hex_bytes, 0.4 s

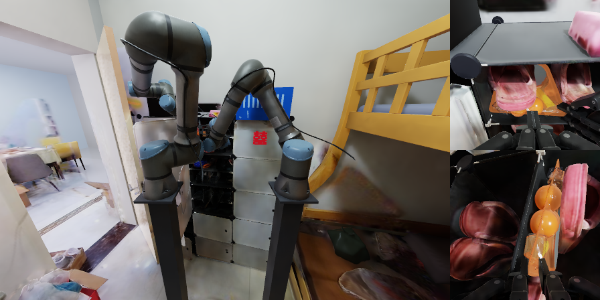R -146 218 1119, -32 38 87, -13 -93 35, 16. L -248 115 1042, 21 42 88, 97 0 -24, 0. Camera 387, 0 30 95, 100 0 0

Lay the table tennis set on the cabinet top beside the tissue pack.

7EF856831800800800D19800800800800800800FF3
